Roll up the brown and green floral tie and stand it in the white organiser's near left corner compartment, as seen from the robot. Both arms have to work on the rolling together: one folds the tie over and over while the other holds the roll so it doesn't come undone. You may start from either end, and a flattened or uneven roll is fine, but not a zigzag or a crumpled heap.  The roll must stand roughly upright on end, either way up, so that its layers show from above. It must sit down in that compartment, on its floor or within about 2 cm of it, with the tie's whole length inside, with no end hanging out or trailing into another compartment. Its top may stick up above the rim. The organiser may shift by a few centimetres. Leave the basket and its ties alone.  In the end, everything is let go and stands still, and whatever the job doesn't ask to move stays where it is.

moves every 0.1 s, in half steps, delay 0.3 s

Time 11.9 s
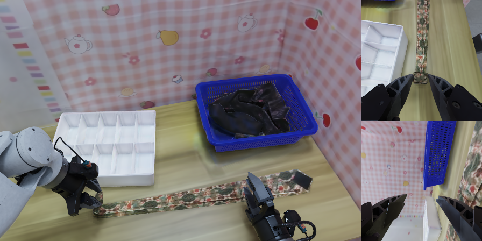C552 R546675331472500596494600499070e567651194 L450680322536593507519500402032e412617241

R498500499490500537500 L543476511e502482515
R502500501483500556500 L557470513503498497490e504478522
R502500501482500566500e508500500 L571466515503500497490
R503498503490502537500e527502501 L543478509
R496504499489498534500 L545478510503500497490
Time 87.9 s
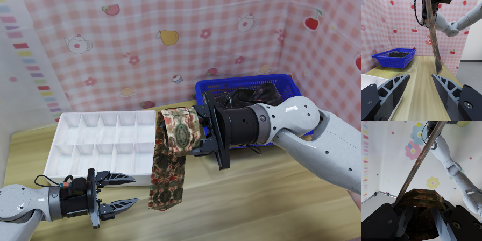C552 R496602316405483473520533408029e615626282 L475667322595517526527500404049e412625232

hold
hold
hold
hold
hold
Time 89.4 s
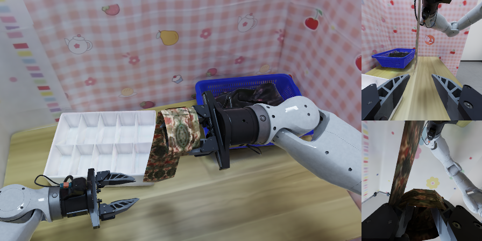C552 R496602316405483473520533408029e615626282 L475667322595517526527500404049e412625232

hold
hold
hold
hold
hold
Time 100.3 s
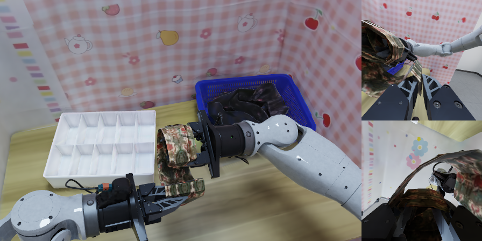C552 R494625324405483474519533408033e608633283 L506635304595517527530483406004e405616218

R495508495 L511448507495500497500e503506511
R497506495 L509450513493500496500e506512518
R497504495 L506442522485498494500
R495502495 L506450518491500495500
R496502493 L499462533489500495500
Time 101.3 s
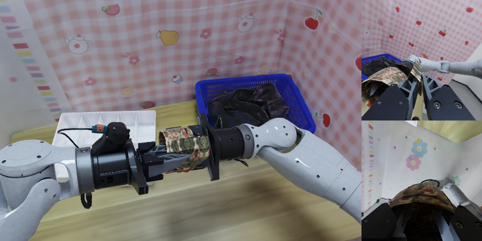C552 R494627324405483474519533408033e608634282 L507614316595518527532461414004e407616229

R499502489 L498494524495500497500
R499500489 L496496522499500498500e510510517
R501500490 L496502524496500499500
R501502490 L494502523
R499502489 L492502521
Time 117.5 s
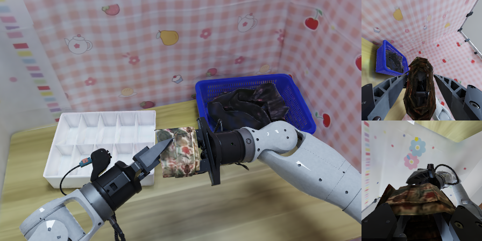C552 R495627321405482473520534408030e609634281 L497627328572497569526409469058e410628215

R509504496 L500500500501500498504
R512502501 L497500503500498500504
R515504504 L495500505
R517504507 L495500505502498501504
R515504506 L495500503
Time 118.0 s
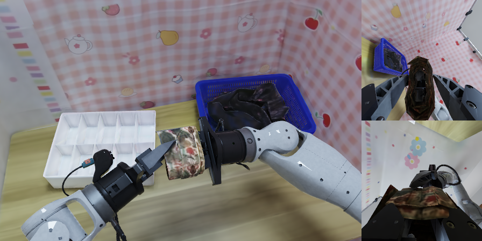C552 R496627321405482473520534408021e610634281 L499626327573497568525408469052e410628215

R514504504 L497502503500498500504
R514504504
R514502504
R513502506 L498500499500500500504
R511502505
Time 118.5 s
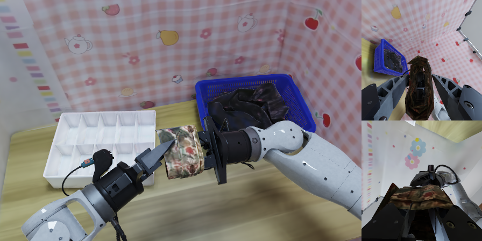C552 R499627322405482473520534408021e611633280 L499626328573496569525409468049e410628215

R506502502 L500502500500500500504
R504502501
hold
L500500500500500500504
hold
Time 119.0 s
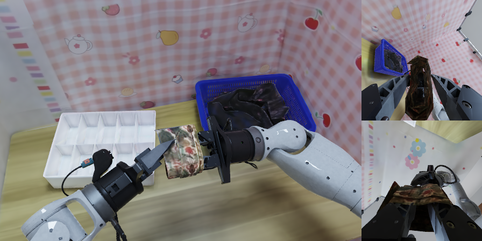C552 R500628322405482473520534408021e612633280 L498626328572496569526409468046e410628215

R515502504
R527504509
R540508515
R543508516 L500500500500500500504
R553512520 L500500500500500500504
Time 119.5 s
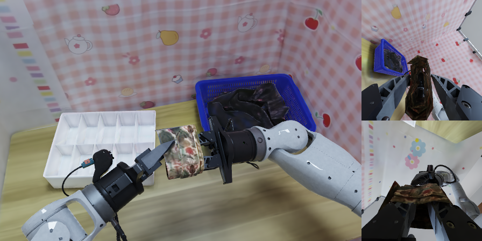C552 R503628323405482473520534408021e613632279 L499626328572496569525409468044e410628215

R556516521 L501498498500500500504
R532526544 L501498498500500500504
R506532562 L502498499500502500504
R492518544
R478504544 L500498500500500500504
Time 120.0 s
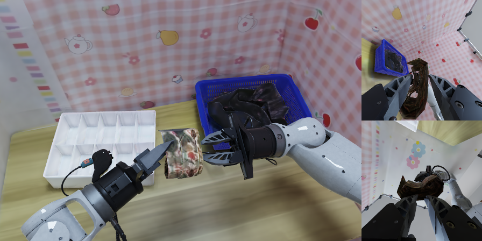C552 R515632328405483473520534408021e613631280 L498626328572496569526409468035e410628214

R465500553
R468496541
R459490514e479488525
R445488498e487488519
R440488486
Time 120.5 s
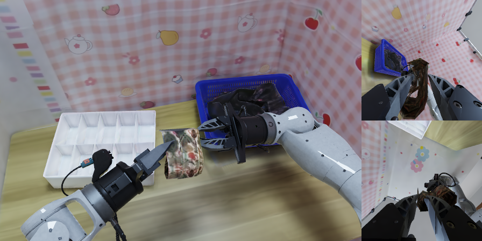C552 R510634340405482474519534408021e604633286 L498626328572496569526409468033e410628214

R443486483
R460492481
R476496483
R489504480
R496508476 L500502500500500500504
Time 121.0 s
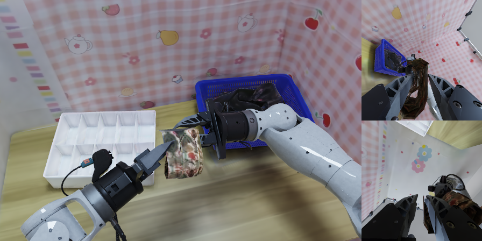C552 R498632339405482474519534408021e600632289 L498626328572496569526409468033e410628214

R502512476
R504512478
R504512478
R504510478
R516516488
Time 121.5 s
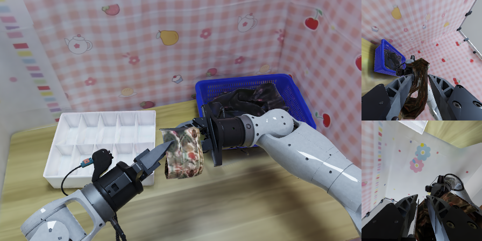C552 R498633335405482474519534408021e602633288 L498626328573497569526409468032e410628215

R528520495
R550522505 L497498503
R565520511 L497498503
R550514513
R547496502e531478494
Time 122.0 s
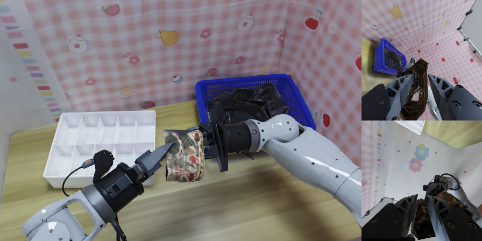C552 R504635333406482473520534408021e606632286 L499626327573497569526409468032e410628214

R552482491e540470488
R553482489
R534488490
R540478484
R552462475
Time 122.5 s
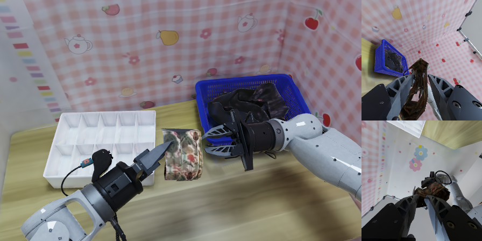C552 R519634333405482474519534408021e614627282 L498626328572497569526409468032e410628214

R537476485
R512496493
R499502496
hold
hold
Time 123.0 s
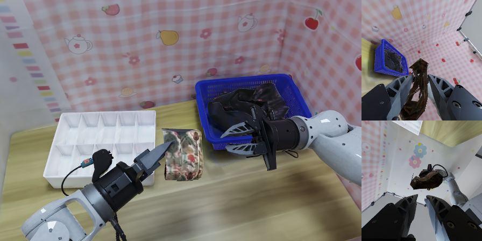C552 R526628330405482474519534408021e620623279 L498626328572496569526409468032e410628215

hold
L478506521497498512500
L456512540495494526500
L457502538499494520500
L457502538497494520504
L448510546495492528500
L459502537497494520500
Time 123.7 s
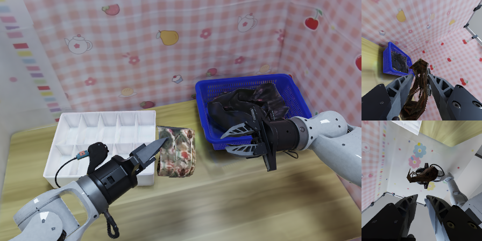C552 R526629330405482473519534408021e620623279 L493628333571506570537412471032e409626217

L461500537497496518500
L453508545495494526500
L459504539497494520500
L460504533497494520500e504500522
L448514538495494526500e507500527
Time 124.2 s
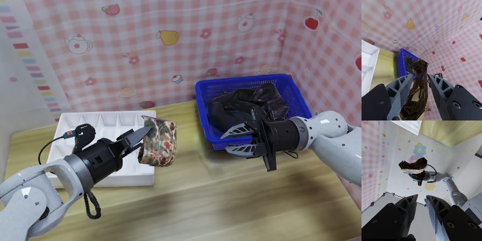C552 R526629330405482473519534408021e620623279 L482631343564525573556420478032e409624222

L458502532497494518500
L454504531497494518500
L448512534495494526500
L455510527497494520500
L456508524497496520500
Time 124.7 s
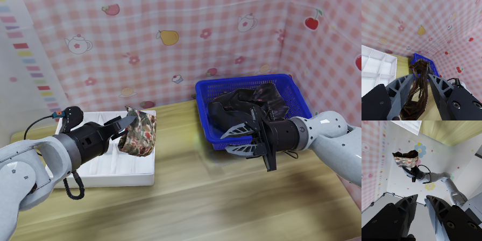C552 R526629330405482473519534408021e620623279 L473633350556539574571432483032e409622229

L442520524493494525500
L453512521497494518500
L454514517497494518500
L442522516493494525500
L449516513495494519500
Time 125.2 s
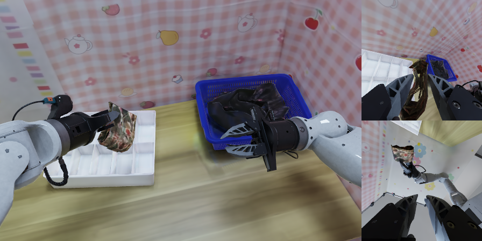C552 R526629330405482473519534408021e620623279 L460637356542551575584447489032e410619233

L450516509497496520500
L438524508495496526500
L447520506495494519500
L447520504495494517500
L437526504496494524500e493476502
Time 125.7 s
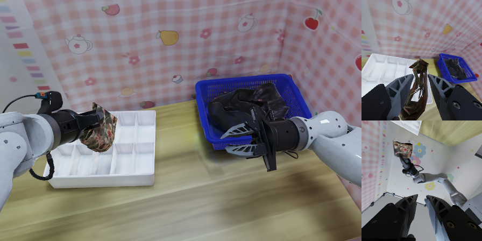C552 R526629330405482473519534408021e620623279 L446642359527562573594466494032e409617236

L445522504495496519500e491474502
L441524503494494521500
L435528503496494524500
L446528502495496517500
L450532501496496515500
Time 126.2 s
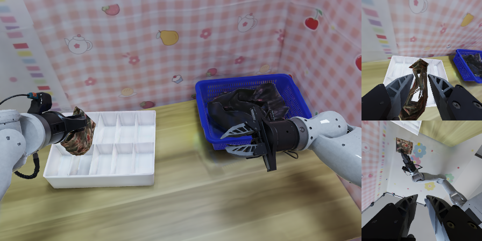C552 R526629330405482473519534408021e620623279 L433648360512569572599483500032e409613236

L448534501495494517500
L456534501496496515500e497484503
L475520502498498508500e495482503
L478520498
L482524499
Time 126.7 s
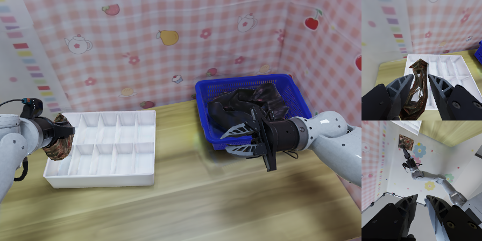C552 R526629330405482473519534408021e620623279 L420656361498572570600499503032e409612237

L482528497499498502500
L485526496
L488520497
L488516497
L490514497e498490501
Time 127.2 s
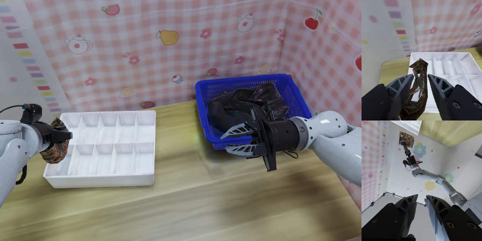C552 R526629330405482473519534408021e620623279 L417661361496572569600501504032e408611237

L490514497e498488501
L488510497498498501500
L490510497
L492508500
L496506501
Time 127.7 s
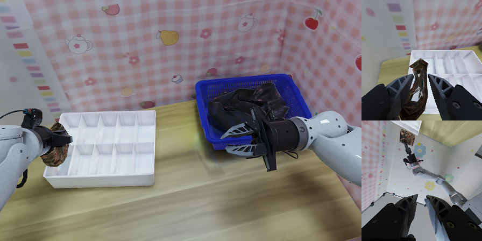C552 R526629330405482473519534408021e620623279 L415664361496572569600502504032e408610237

hold
hold
hold
hold
hold
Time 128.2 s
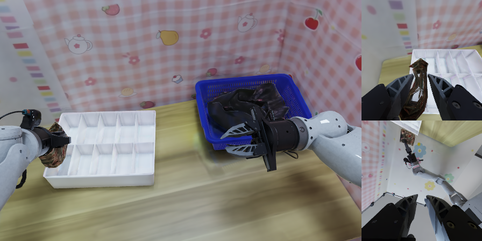C552 R526629330405482473519534408021e620623279 L414665361496573569600502505032e408610238

hold
L499506496496500501500
L498514491493500502500
L498518493492500500500
L497518495490500499500
L499518498
L499516502
L500518500
L500518500
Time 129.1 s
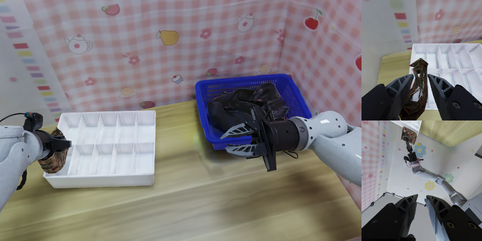C552 R526629330405482473519534408021e620623279 L414669359495577564600502504032e409610239

L501520496e499494502
L500518494e498490501
L498520491
L498522491
L496524491
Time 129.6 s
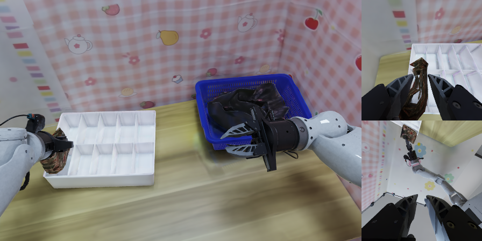C552 R526629330405482473519534408021e620623279 L414671360496576565600502504032e409610240

L497528489
L497528489
L497526487
L495524486
L496524484
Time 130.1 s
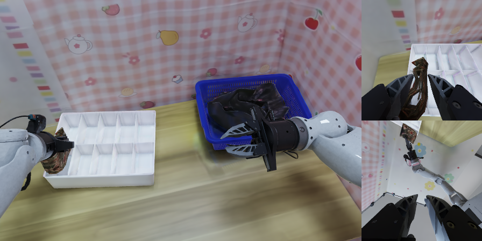C552 R526629330405482473519534408021e620623279 L414672361496575566600502504032e409610240

L496524484
L496524484
L496524484
L496524484
L496524484
L496524484
L496524484
L496524484
L496524484
L496524484
L495512486
L495500488
L497490489502498499500
L498482493511496497500
